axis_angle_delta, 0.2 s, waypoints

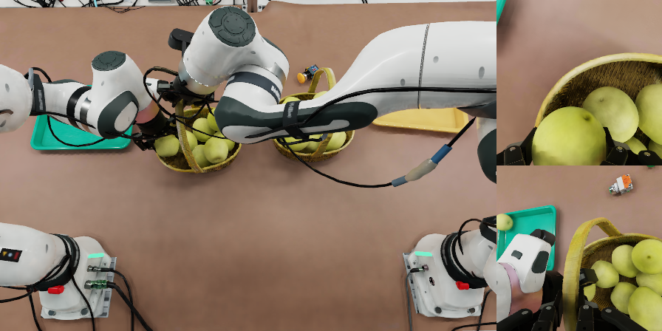R 363 199 278, 19 44 -88, 5 -90 -44, 20. L 338 276 85, -9 -9 -99, 49 -87 3, 71. Camera -53 20 938, 35 1 -94, -1 -100 -1

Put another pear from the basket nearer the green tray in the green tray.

right position: -0.2 -0.3 -0.7; rotation: -0.88 0.24 0.40 0.9; gripper: 0.0
left position: 0.0 0.2 0.4; rotation: -0.04 -0.98 -0.18 0.4; gripper: 3.1
